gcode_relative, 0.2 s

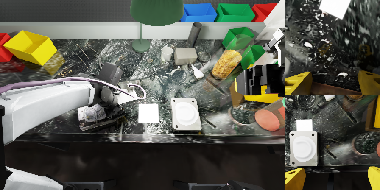R 272 -288 260, 43 0 -90, 0 -100 0, 75. L 317 124 29, 23 -10 -97, -89 -42 -17, 57. Camera 70 8 559, 50 1 -87, 1 -100 -1

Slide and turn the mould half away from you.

T1 G91 G1 X0.0 Y0.0 Z0.0 A0.0 B0.0 C0.0 S76.4
T2 G91 G1 X-6.4 Y5.1 Z0.3 A0.6 B0.4 C-3.5 S56.4
